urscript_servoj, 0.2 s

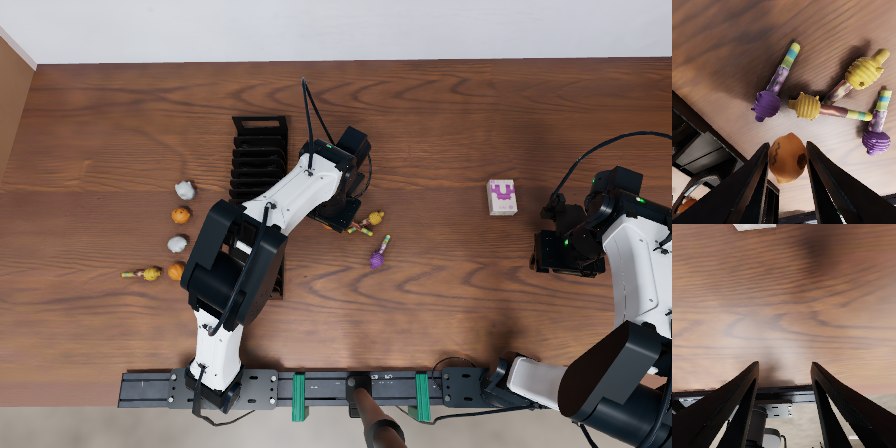R joints -23 84 58 -65 0 -18, 215 -349 121, 0 0 -100, -11 -99 0, 50. L joints -30 120 86 -58 2 -2, 327 53 60, -2 0 -100, -48 -88 1, 36. Camera 19 36 899, 34 1 -94, 0 -100 -1
servoj([-0.4076, 1.4649, 1.0158, -1.1346, 0.0022, -0.3087]) # right
rq_move(118) # right
servoj([-0.5183, 2.0862, 1.4999, -1.0055, 0.0291, -0.0355]) # left
rq_move(155) # left

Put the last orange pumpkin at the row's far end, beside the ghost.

rq_move(116) # right
servoj([-0.5174, 2.0646, 1.4894, -0.9942, 0.0259, -0.0328]) # left
rq_move(168) # left
